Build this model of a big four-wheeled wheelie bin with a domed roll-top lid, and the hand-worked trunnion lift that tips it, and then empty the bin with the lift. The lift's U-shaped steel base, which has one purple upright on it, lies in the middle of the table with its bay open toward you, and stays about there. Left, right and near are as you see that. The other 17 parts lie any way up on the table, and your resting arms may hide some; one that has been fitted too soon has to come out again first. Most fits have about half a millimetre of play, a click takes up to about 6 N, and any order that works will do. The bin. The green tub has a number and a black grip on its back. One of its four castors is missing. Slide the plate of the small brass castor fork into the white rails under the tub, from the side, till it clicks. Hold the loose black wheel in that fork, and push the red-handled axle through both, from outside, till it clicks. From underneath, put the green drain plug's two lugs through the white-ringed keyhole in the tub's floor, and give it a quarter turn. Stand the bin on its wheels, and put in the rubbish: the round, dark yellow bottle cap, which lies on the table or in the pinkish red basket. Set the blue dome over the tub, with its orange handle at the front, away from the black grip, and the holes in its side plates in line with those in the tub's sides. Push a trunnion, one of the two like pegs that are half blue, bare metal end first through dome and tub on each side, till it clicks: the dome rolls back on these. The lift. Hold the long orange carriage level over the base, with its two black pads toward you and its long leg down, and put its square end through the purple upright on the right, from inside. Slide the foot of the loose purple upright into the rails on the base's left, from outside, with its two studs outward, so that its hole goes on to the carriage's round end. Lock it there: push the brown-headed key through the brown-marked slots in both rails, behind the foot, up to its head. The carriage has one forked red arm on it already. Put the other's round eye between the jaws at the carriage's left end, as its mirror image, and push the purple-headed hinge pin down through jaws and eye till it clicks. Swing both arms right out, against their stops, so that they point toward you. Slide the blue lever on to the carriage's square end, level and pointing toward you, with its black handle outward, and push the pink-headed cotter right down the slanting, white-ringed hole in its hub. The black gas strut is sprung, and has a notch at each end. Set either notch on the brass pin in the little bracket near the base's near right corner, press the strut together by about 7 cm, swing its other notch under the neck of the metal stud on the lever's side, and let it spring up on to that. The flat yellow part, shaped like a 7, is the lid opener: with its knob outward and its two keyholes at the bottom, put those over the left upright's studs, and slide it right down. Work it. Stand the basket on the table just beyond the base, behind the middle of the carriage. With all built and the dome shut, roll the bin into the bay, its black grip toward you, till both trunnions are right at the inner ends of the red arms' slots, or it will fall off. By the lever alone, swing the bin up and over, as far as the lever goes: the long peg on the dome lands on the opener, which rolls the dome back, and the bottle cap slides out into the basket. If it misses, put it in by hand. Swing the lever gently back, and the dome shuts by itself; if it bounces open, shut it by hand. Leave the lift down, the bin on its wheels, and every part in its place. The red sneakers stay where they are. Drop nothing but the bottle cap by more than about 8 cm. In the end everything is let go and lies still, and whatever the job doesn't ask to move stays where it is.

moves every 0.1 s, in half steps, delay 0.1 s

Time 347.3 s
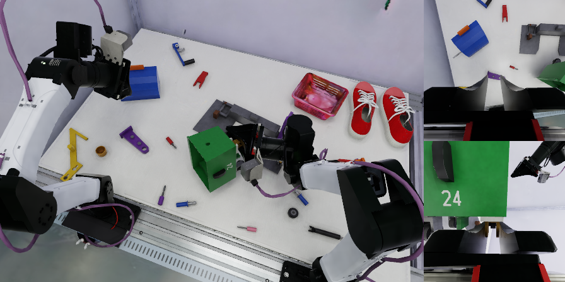C559 R512664355403509520494402517021 L443649384536568564588499452030

R489472459541470512490
R490470463537474512490
R492470467531476509490
R492474473529480508490
R492480479524482506490
